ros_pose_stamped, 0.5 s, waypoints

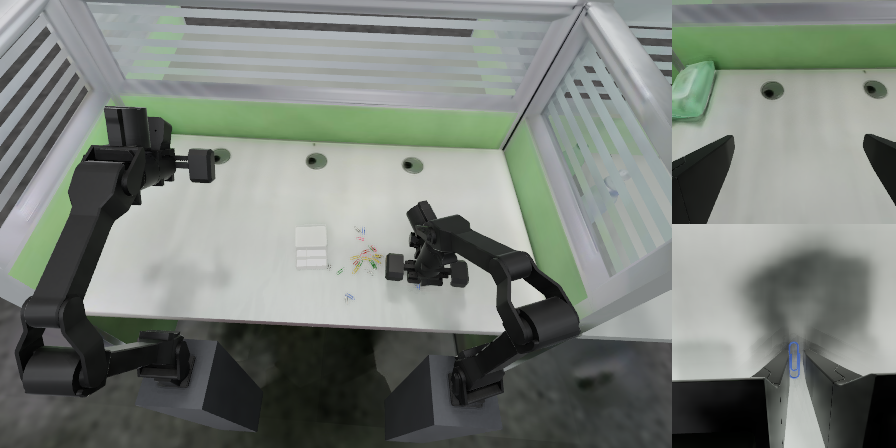R 238 -227 12, 0 0 -100, -4 -100 0, 9. L 357 316 281, 78 2 -63, 2 -100 -1, 86. Camera -143 -21 845, 54 1 -84, 6 -100 3
right_pose: {position: {x: 0.2384, y: -0.2268, z: 0.0120}, orientation: {x: 1.000, y: -0.020, z: 0.002, w: 0.001}}
right_gripper: {position: 0.0089}
left_pose: {position: {x: 0.3572, y: 0.3162, z: 0.2810}, orientation: {x: -0.903, y: -0.006, z: -0.430, w: 0.006}}
left_gripper: {position: 0.0860}

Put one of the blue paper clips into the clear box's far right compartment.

right_pose: {position: {x: 0.2386, y: -0.2259, z: 0.0221}, orientation: {x: 1.000, y: -0.017, z: 0.002, w: 0.001}}
right_gripper: {position: 0.0032}
left_pose: {position: {x: 0.3572, y: 0.3163, z: 0.2810}, orientation: {x: -0.903, y: -0.006, z: -0.430, w: 0.006}}
